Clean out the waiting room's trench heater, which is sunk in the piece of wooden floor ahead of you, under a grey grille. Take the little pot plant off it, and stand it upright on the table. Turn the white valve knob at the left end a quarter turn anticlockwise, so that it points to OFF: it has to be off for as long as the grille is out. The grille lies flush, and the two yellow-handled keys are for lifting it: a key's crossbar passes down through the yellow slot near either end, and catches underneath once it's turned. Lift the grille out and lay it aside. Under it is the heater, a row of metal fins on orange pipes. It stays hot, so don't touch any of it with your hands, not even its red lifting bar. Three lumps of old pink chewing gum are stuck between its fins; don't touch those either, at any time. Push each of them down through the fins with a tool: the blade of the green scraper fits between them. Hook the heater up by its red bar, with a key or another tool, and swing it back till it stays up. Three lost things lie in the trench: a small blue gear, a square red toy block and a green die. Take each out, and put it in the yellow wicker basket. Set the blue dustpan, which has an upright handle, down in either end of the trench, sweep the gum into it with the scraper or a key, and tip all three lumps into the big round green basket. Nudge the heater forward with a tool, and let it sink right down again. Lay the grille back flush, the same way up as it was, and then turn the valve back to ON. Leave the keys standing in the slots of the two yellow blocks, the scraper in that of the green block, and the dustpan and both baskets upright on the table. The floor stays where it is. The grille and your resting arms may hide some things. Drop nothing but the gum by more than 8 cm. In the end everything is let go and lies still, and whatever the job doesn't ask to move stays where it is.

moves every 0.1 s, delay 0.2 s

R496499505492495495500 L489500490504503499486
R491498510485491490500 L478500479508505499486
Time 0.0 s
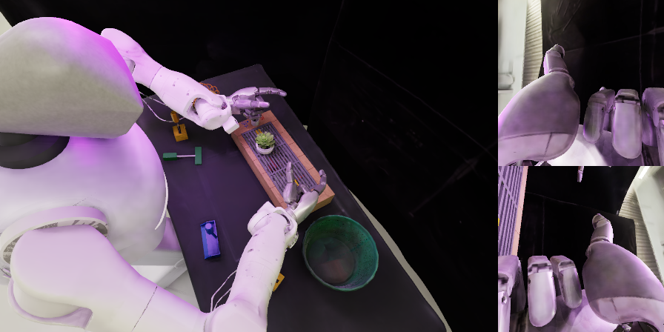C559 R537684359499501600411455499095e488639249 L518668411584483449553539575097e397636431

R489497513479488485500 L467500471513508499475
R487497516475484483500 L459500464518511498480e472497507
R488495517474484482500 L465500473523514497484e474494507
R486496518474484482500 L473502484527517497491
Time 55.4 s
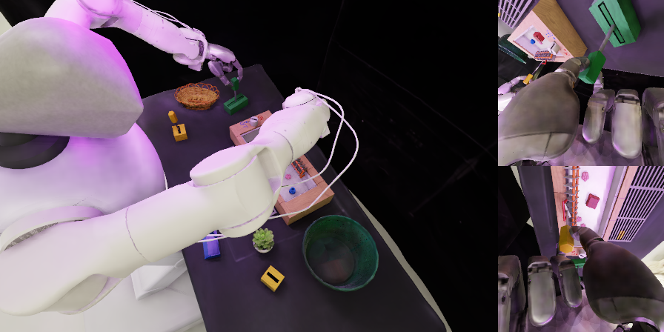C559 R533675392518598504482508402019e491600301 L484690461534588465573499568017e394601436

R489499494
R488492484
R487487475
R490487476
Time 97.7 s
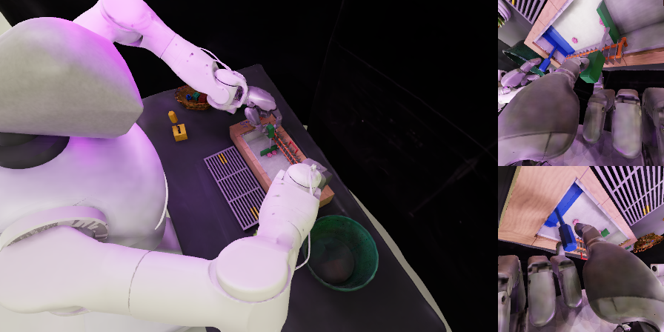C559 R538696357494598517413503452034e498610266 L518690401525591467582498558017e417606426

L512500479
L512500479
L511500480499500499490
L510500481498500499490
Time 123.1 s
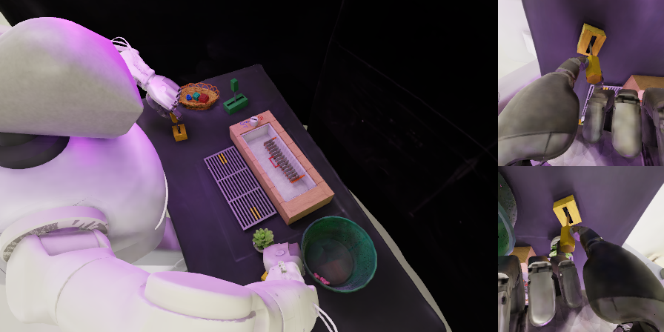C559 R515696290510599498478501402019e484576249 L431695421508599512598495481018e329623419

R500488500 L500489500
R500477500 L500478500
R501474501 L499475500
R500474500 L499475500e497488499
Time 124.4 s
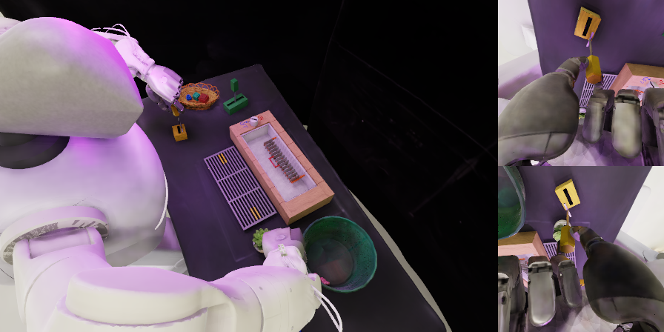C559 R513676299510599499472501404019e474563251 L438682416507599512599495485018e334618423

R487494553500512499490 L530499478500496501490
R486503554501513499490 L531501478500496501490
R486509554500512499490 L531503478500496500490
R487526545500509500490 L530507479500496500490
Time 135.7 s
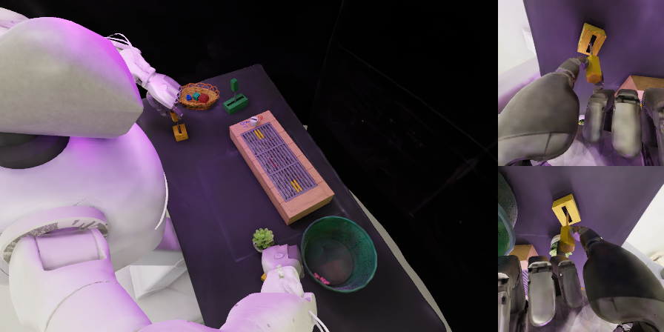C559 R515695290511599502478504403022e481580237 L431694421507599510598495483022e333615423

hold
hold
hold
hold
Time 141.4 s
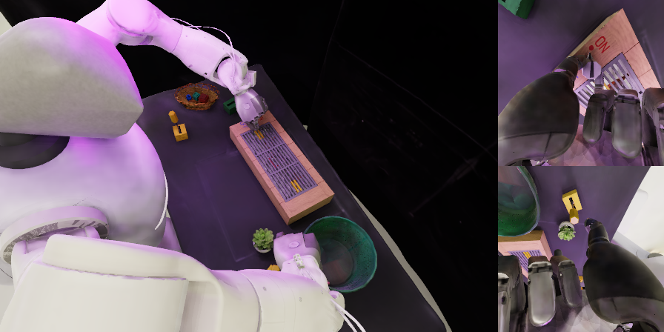C559 R520670288511599501478504403067e472560253 L502702422531589535548517414027e421605424

hold
Le503497498
Le503497497
hold
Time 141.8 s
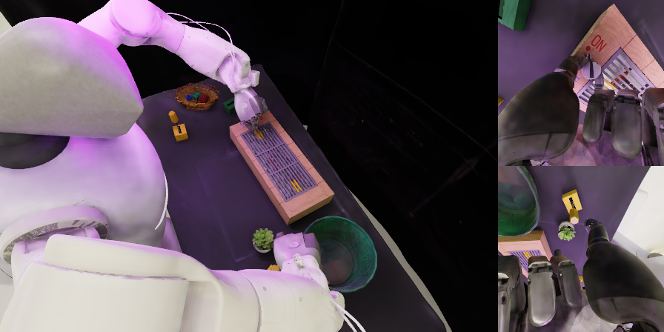C559 R520670288511599501478504403067e472560253 L502702422534588532541517410027e422605422

hold
hold
L500500500500500500517
L500500500500500500517
L500500500500500500508
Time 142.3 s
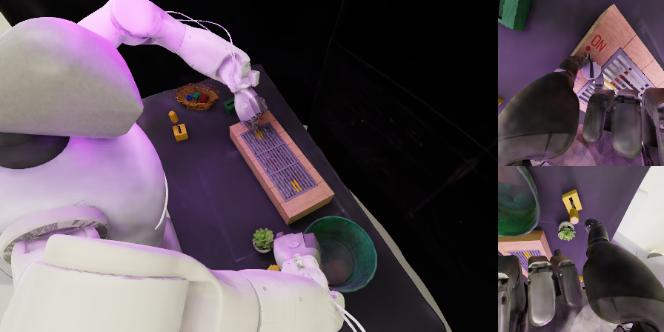C559 R520670288511599501478504403067e472560253 L502702422534588532541517410033e423604422

hold
hold
hold
hold
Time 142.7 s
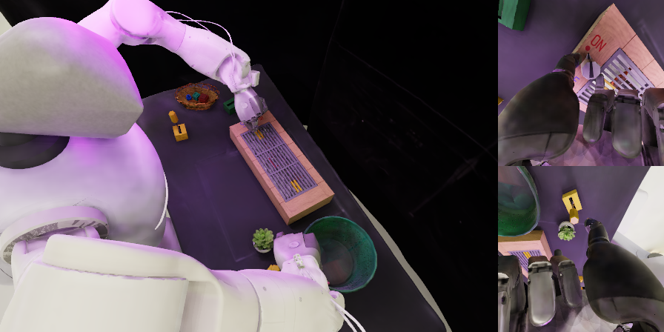C559 R520670288511599501478504403067e472560253 L502702422534588532541517410040e423604422

L500488500
L500475500
L494464502501500500508
L487458503501500500508e488457497
L480457505500499500516e484453495
L477457504500500500514
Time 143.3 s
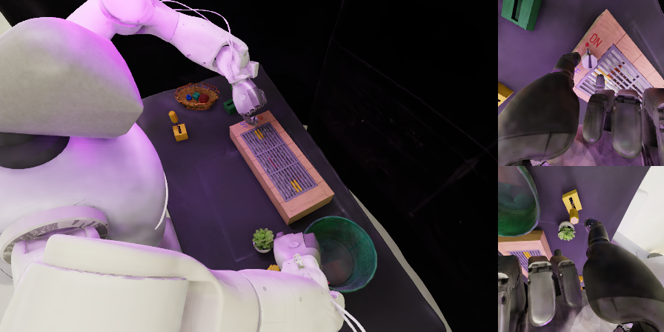C559 R520670288511599501478504403067e472560253 L500690422534588532541517410046e418596423

L480466504500500500513
L484473504500500499508
L492486502e495483493
L499497501e505490491
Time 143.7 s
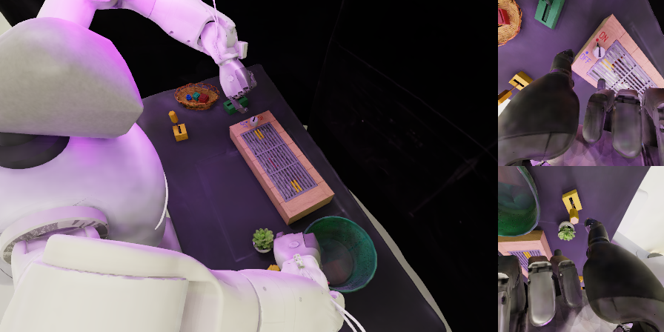C559 R520670288511599501478504403067e472560253 L491672423534588532541517410066e410580422

hold
hold
hold
hold
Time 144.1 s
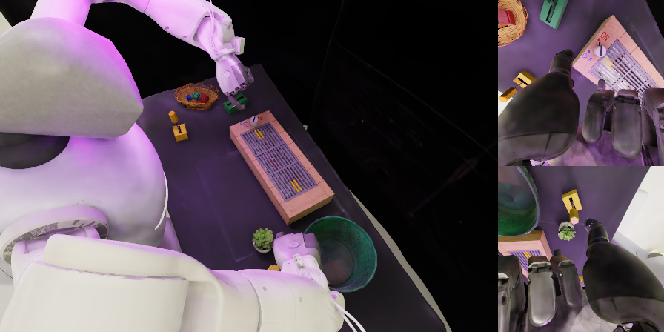C559 R520670288511599501478504403067e472560253 L490672424534588532541517410066e409577421

hold
hold
hold
hold
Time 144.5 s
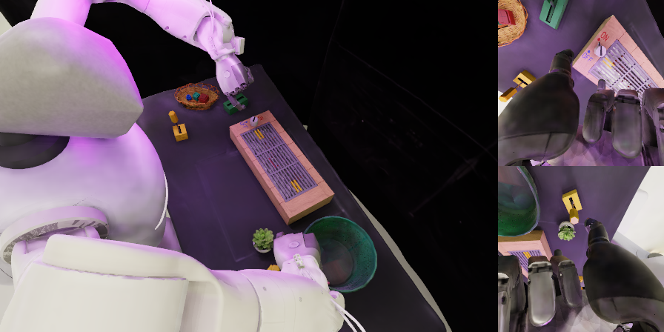C559 R520670288511599501478504403067e472560253 L490672424534588532541517410066e409577421

hold
hold
hold
hold
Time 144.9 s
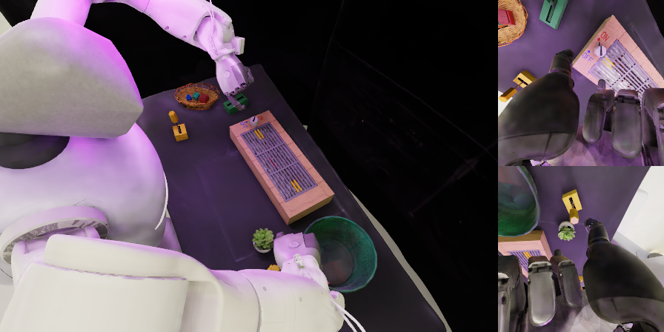C559 R520670288511599501478504403067e472560253 L490672424534588532541517410066e409577421

hold
hold
hold
hold
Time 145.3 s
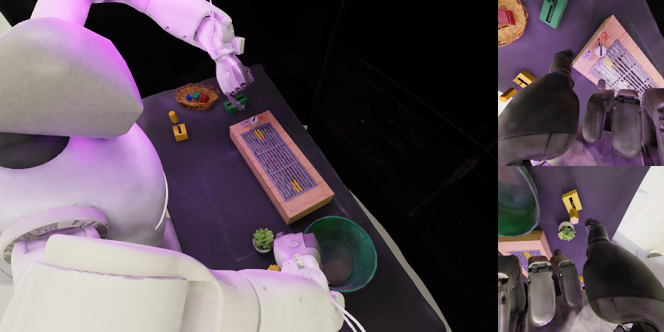C559 R520670288511599501478504403067e472560253 L490672424534588532541517410066e409577421

done
